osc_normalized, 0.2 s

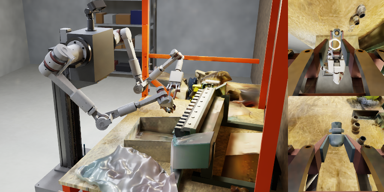R 458 131 90, -2 73 -68, 100 2 0, 31. L 451 202 156, 2 -77 -64, 100 2 0, 27. Camera 945 -1676 869, -32 88 -34, 94 34 0

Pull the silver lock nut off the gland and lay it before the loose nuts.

[0.010, 0.004, -0.066, -0.186, -0.008, -0.010, 0.40, 0.000, 0.000, 0.000, 0.000, 0.000, 0.000, 0.46]
